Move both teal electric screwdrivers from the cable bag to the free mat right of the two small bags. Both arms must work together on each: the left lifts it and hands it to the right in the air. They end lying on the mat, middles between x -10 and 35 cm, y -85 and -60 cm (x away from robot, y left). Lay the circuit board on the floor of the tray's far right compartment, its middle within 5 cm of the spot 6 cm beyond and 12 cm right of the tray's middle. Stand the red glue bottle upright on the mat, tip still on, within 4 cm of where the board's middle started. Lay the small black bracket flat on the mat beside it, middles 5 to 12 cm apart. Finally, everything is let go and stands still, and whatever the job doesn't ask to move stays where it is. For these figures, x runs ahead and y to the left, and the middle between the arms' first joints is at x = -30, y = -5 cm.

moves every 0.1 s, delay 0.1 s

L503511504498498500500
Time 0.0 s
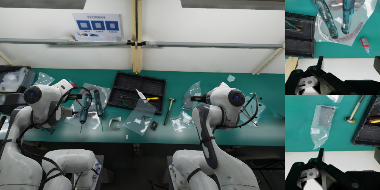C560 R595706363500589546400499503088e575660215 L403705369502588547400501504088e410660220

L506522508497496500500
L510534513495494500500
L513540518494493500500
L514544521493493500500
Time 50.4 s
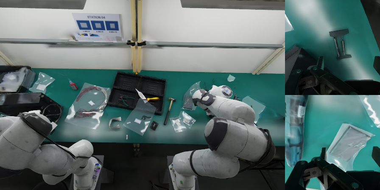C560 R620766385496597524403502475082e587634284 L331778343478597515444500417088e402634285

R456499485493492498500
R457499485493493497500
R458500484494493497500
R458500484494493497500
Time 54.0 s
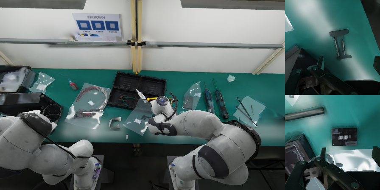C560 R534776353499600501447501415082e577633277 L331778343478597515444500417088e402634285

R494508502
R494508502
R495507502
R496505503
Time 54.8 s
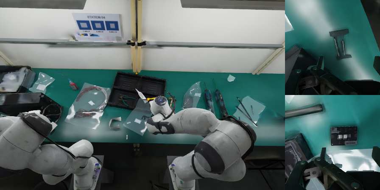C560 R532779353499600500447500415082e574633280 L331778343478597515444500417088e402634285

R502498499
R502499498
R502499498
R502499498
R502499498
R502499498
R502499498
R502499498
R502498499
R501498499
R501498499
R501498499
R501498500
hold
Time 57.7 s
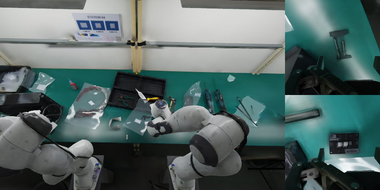C560 R533787351500600500447500415089e571634287 L331778343479597515444500417088e402634285

R499524506
R499521506
R499519507
R499519508
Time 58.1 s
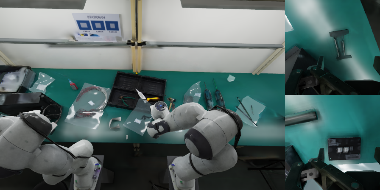C560 R534792350500600499447499415089e568635293 L331778343479597515444500417088e402634285

R499519508
R499519508
R498519508
R498516508
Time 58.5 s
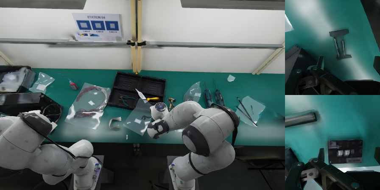C560 R534795350500600499447499415089e567636296 L331778343479597515444500417088e402634285

R498513508
R498511508
R498509508
R498509508
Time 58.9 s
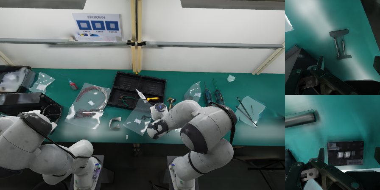C560 R534796350500600499447499415089e566637297 L331778343479597515444500417088e402634285

R498509508
R499509507
R499507505
R500505503
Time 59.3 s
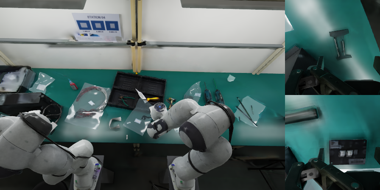C560 R533798352500600500449500414089e565637300 L331778343479597515444500417088e402634285

R501502501
hold
R501497499
R500496499
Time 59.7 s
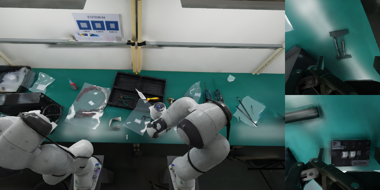C560 R533799353500600499448499414089e564638302 L331778343479597515444500417088e402634285

R500496499
R500496499
R500496499
R500496499
R500497498
R500497498
R501498497
R501499496
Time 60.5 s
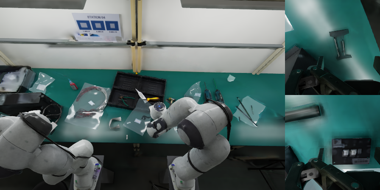C560 R533798353500600500448500414089e564638301 L331778343479597515444500417088e402634285

R501500496
R501500496
R501500497
hold
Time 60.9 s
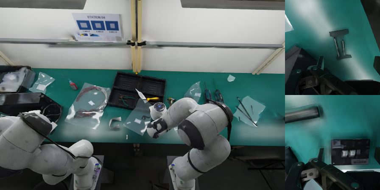C560 R533798352500600500448500414089e564638301 L331778343479597515444500417088e402634285

hold
hold
hold
R499500500500500500460
R499500500500500500460
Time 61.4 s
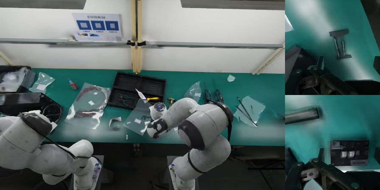C560 R533798352500600500448500414087e564638301 L331778343479597515444500417088e402634285

R499500501500500500460
R500500501500500500460
R500500501500500500460
R500500501500500500460
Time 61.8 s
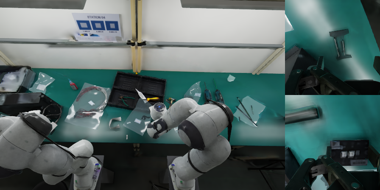C560 R533798352500600500448500414066e564638300 L331778343479597515444500417088e402634285

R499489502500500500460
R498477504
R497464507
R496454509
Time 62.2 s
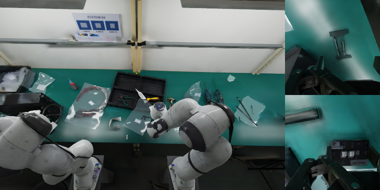C560 R534796352501600499448499414066e566637298 L331778343479597515444500417088e402634285

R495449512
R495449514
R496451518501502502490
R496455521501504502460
